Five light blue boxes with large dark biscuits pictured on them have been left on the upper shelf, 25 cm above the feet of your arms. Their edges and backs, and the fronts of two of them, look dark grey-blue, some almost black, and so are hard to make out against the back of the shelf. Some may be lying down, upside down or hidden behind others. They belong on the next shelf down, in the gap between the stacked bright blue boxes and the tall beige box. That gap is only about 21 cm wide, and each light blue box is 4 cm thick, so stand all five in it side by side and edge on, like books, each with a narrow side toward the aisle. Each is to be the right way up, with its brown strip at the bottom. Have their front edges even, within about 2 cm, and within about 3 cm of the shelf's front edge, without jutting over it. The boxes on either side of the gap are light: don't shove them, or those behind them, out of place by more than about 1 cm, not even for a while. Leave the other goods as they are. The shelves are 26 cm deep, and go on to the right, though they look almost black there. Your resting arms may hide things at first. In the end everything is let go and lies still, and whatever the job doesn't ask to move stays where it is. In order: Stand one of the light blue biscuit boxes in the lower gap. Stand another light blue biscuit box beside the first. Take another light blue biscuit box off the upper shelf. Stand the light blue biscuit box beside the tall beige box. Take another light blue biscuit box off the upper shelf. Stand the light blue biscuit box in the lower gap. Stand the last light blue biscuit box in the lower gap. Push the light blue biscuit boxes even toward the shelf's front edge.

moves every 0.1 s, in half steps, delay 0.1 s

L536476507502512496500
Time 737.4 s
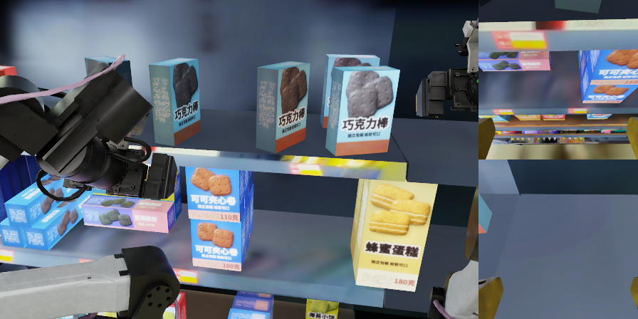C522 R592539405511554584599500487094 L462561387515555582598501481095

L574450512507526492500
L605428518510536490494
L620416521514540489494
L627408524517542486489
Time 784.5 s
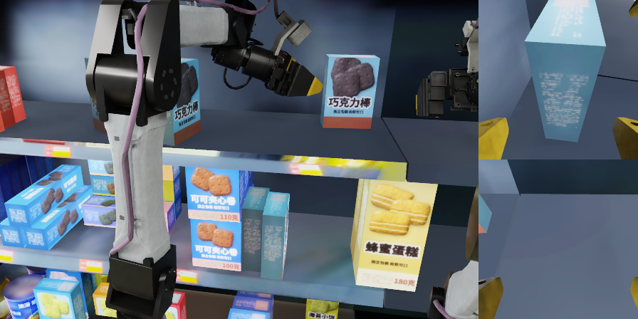C522 R592540405511554584599500487094 L541535438594534503504499400075

L498506501
L500506500
L500506500
L500506500
L500506500
L500506500
L500506500
L498506501
L500504500
L498504501
L498504501
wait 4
L522510505500494500500
L544518513503490500500
L554520510503492500500
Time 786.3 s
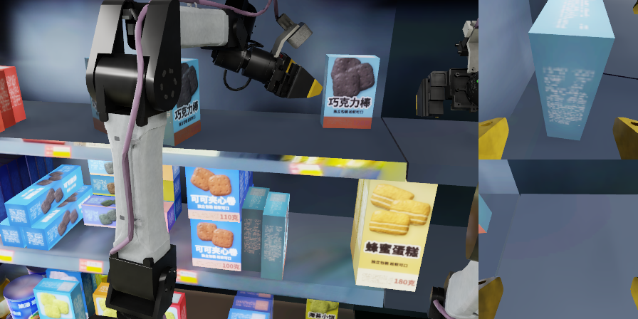C522 R592540405511554584599500487094 L542538439593535505507498400075

L558508502504496499500
L542502502
L533504499502500499500
L520502499500500497460
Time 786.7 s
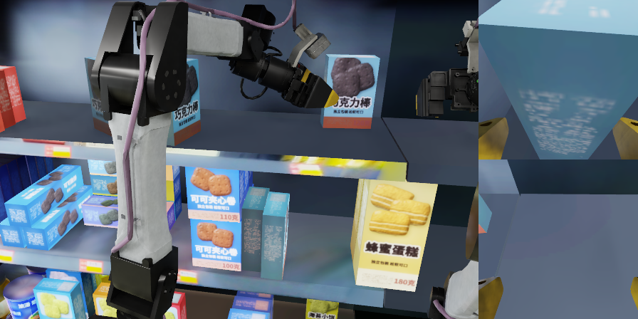C522 R592540405511554584599500487094 L549541438593536506507498400075

L514496502500500497460
L508492501503500497468
L507490499503500497487
L507490499503500497489
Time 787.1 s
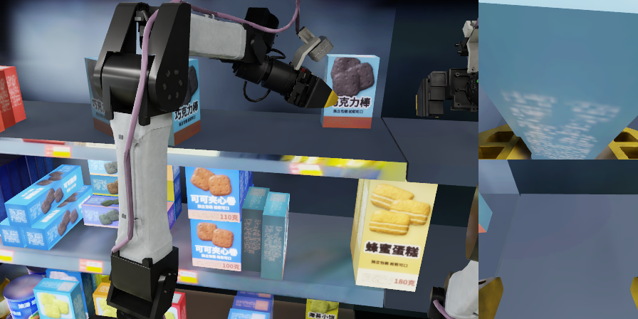C522 R592540405511554584599500487094 L550542438593537506507497400037

L507490499503500497489
L507490499503500497489
L506476498
L502462496500502497490
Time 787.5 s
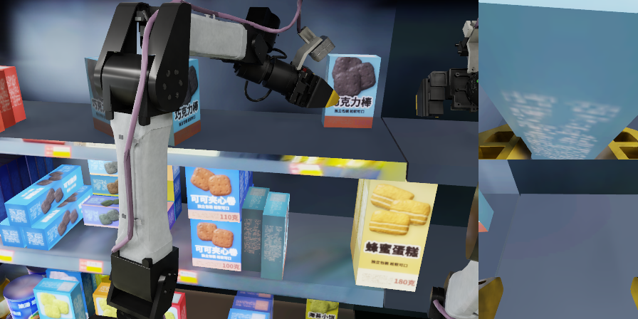C522 R592540405511554584599500487094 L551542438593537506507498400037

L494446487514504492490
L491434476529506485490
L482438458538508480490
L474436442547510475490
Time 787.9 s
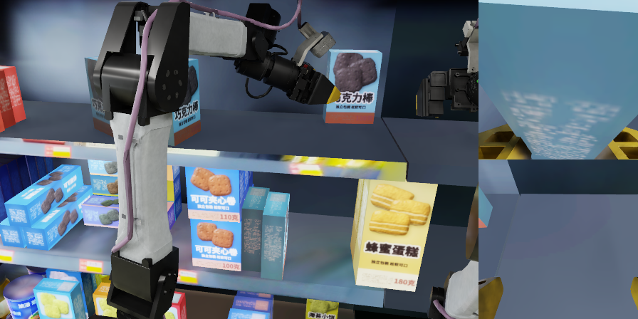C522 R592540405511554584599500487094 L551540437593535507507501400037

R481494492501486492500 L469432433554512472490
R461488483503472485500 L468432431557514469490
R448482477504462476500 L467438427560514469490
R443480474504458473500 L466442422560514469490
